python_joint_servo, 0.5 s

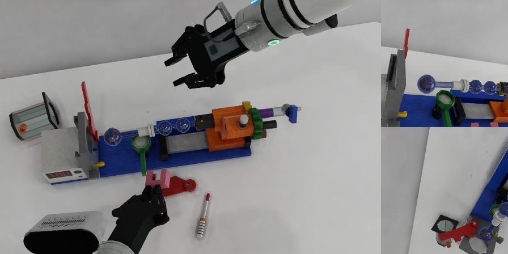R joints 88 75 0 53 -4 41 61, 471 18 261, 18 65 -74, -85 -27 -45, 25. L joints 35 -126 -57 -110 154 -29 9, 337 83 120, 76 -38 -53, -19 -91 38, 10. Camera 110 55 785, 45 -7 -89, -15 -99 0
right.servo_j([1.540, 1.313, 0.003, 0.932, -0.066, 0.723, 1.063])
right.gripper.move(0.025)
left.servo_j([0.609, -2.196, -0.992, -1.925, 2.688, -0.506, 0.153])
left.gripper.move(0.010)

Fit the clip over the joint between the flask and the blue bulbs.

right.gripper.move(0.026)
left.servo_j([0.381, -2.259, -1.063, -2.078, 3.005, -0.844, -0.571])
left.gripper.move(0.000)
